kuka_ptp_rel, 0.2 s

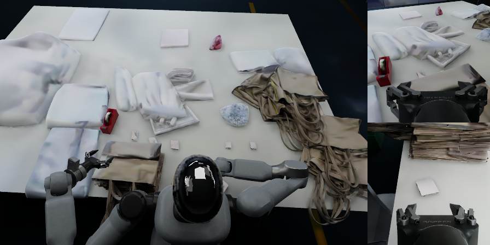R joints -6 37 -71 127 43 -41 -13, 240 0 79, 1 55 -84, 100 -2 0, 73. L joints 142 -54 -114 -121 -52 34 53, 295 467 320, 76 -30 -58, -37 -93 0, 102. Camera -155 41 1343, 55 1 -84, 3 -100 2

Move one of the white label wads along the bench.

R: PTP_REL {A1 6.28, A2 7.84, A3 -5.93, A4 -3.19, A5 2.75, A6 0.13, A7 0.31}
R: GRIP(72.9)
